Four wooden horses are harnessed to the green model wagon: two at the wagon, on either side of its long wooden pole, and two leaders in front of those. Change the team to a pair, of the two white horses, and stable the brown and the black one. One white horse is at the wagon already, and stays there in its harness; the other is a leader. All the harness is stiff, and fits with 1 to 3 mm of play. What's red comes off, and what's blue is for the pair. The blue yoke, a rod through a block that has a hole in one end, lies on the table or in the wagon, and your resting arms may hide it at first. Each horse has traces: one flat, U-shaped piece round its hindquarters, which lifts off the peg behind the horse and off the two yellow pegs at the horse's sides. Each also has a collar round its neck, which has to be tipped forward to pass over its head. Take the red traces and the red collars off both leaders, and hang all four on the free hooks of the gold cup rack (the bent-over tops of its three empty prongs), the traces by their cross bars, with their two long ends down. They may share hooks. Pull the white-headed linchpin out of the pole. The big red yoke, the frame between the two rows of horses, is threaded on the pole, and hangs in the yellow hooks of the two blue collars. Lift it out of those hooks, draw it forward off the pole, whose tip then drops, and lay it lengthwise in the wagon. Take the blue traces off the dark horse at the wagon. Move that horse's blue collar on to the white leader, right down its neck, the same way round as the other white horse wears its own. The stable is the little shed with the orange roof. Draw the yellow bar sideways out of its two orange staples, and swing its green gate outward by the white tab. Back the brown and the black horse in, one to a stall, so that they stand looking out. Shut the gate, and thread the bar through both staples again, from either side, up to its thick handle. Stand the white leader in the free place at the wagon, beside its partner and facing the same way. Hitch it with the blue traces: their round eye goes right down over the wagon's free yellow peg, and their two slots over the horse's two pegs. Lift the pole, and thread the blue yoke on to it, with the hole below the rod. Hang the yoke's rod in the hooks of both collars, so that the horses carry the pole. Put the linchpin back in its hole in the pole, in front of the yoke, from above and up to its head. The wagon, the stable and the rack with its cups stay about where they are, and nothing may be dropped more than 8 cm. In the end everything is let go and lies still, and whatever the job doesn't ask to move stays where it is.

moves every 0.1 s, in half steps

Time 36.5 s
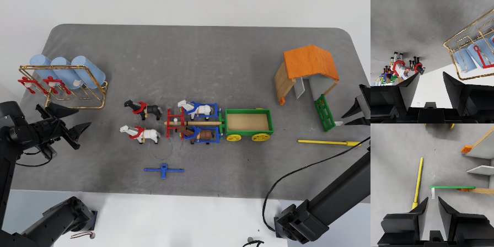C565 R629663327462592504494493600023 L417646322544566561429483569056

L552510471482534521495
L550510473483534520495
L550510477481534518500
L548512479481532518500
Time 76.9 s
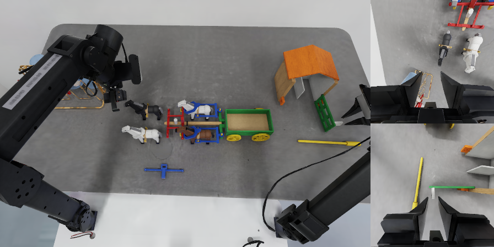C565 R629663327462592505494493600023 L446638342500595531517531406043

L544534488476516485500
L540536487478514486500
L543542490478514486500
L546548489475514486500
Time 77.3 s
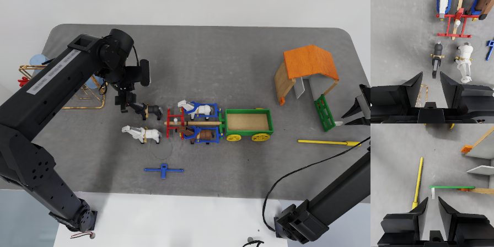C565 R629663327462592505494493600023 L454647342510598518511517402042

L537540490480512487500
L530532490484510488500
L524528491487508490500
L522522491489508492500
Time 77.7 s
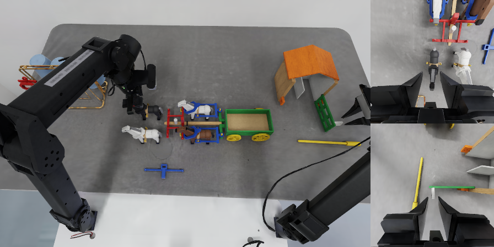C565 R629663327462592505494493600023 L458654341515598509507508401042

L519518492490506493500
L516516492492506494500
L515512494492506494500
L513512492492506494500
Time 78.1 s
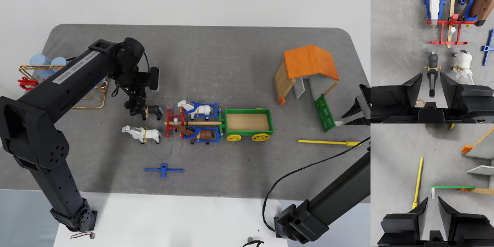C565 R629663327462592505494493600023 L460657341517598505505504400042

L513512492492504494500
L513510492492504494500
L512506491494504495500
L509500492496502495500
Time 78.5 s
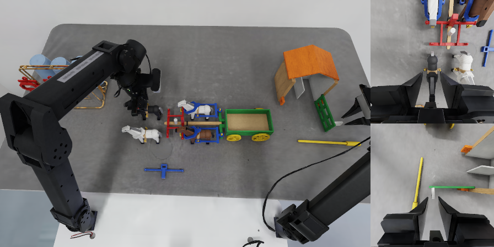C565 R629663327462592505494493600023 L461659341518598503504502400042

L508498493496502495500
L506498492
L504496491
L503496492
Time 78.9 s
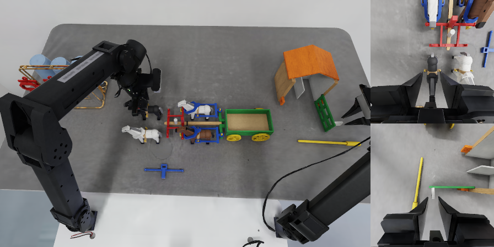C565 R629663327462592505494493600023 L462659341520598502503502400042

L502498494
hold
hold
hold
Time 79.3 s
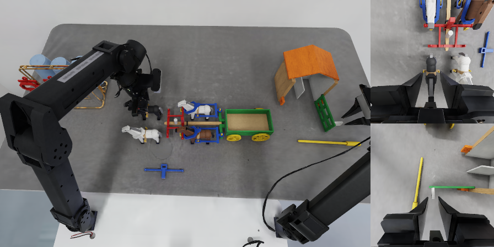C565 R629663327462592505494493600023 L462659340520598501503501400042

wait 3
L506514502
L512526501
L512530501
L510526500
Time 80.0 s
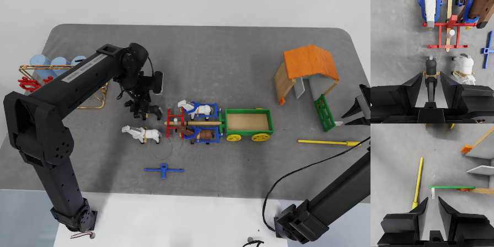C565 R629663327462592505494493600023 L463662340520598501502500400042

L507522500
L507522500
L507522500
L506518499
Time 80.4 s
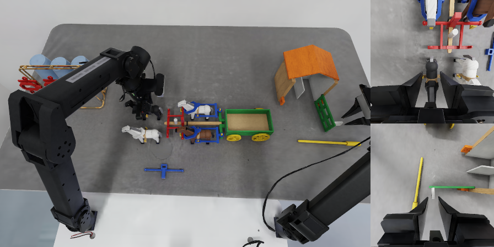C565 R629663327462592505494493600023 L464665341521598501502501400042

L504516498
L504514498
L504514498
L504512498
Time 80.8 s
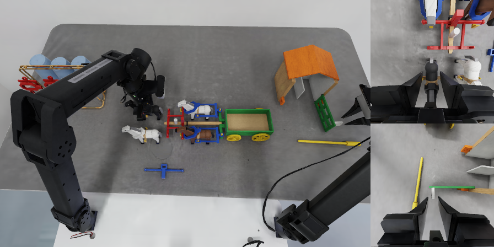C565 R629663327462592505494493600023 L465667340521598501502501400042

L503510500
L503506500
L503506500499500502476
L501504498499500502476
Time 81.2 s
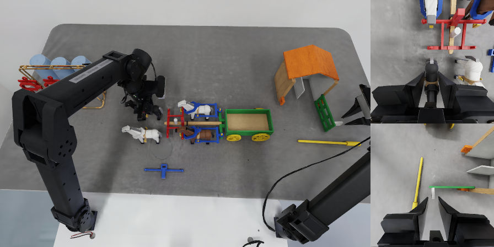C565 R629663327462592505494493600023 L465667341521598501502501400030

L503504500500500500487
L503504500500500500490
L501502498500500500490
L501502498500500500490
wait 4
L502480497
L502460497
L518426486498492503490
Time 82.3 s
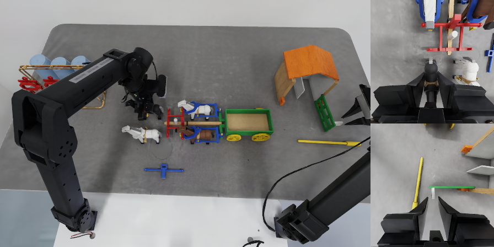C565 R629663327462592505494493600023 L466664340520598501503500400028

L532402477499484504490
L549394464498478506490
L553400460497474508490
L561416456497470508490
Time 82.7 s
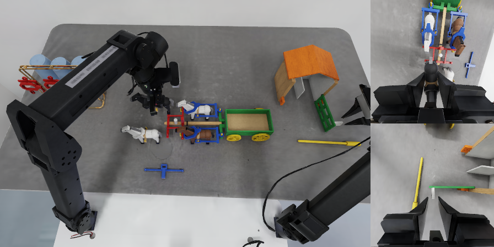C565 R629663327462592505494493600023 L478645335518598503514500401028

L569432452497468508490
L565454457498470506490
L556470462499472504490
L551476468501474506490
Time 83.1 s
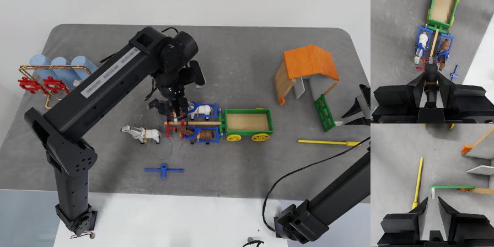C565 R629663327462592505494493600023 L492638326514599504529499404028

L554482468502476504490
L555488466503476502490
L557492468503476502490
L532492484503482502490
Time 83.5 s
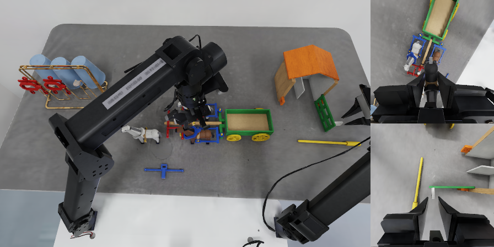C565 R629663327462592505494493600023 L504637319513599505540500408028

L530500483503484502490
L538504479504480501490
L557506468506480499490
L536500482504486498490
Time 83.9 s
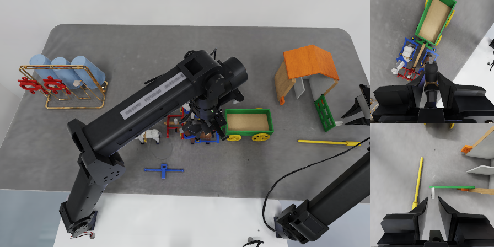C565 R629663327462592505494493600023 L513639312511599506548500412028

L532504487507486498490
L539512484507482498490
L557520470507482498490
L536512482504488498490
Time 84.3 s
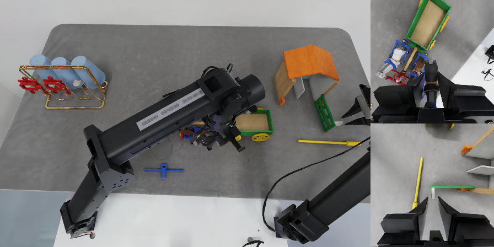C565 R629663327462592505494493600023 L521643306511599508555501416028

L532512487505486496490
L540518487508482496490
L554530475508484496490
L534520485504490498490
